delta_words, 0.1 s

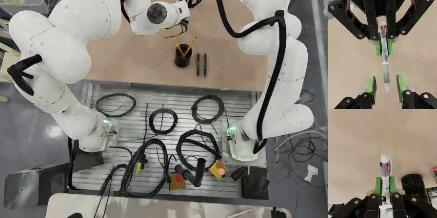R 110 872 736, -22 88 -42, 88 0 -47, 9. L 76 861 675, 29 79 54, 88 0 -48, 32. Camera 983, 0 97 24, 100 0 0

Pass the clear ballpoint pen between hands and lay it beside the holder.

R right 0 close 9 L right 3 down 6 away 5 tipaway 0 close 1
